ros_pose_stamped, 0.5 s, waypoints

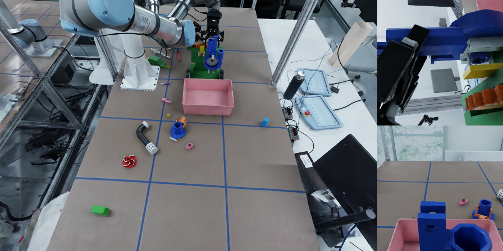R 502 -38 307, -2 -87 -50, -100 2 1, 75. L 454 106 289, 91 -39 -15, -11 12 -99, 44. Camera 420 -1132 1012, -3 57 -82, 100 5 0
right_pose: {position: {x: 0.5022, y: -0.0379, z: 0.3073}, orientation: {x: 0.609, y: -0.616, z: 0.348, w: 0.359}}
right_gripper: {position: 0.0747}
left_pose: {position: {x: 0.4536, y: 0.1064, z: 0.2891}, orientation: {x: -0.396, y: 0.647, z: -0.533, w: 0.375}}
left_gripper: {position: 0.0445}

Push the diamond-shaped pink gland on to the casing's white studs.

right_pose: {position: {x: 0.5044, y: -0.0076, z: 0.3338}, orientation: {x: 0.610, y: -0.616, z: 0.349, w: 0.356}}
right_gripper: {position: 0.0742}
left_pose: {position: {x: 0.4535, y: 0.1063, z: 0.2891}, orientation: {x: -0.396, y: 0.647, z: -0.533, w: 0.375}}
left_gripper: {position: 0.0447}
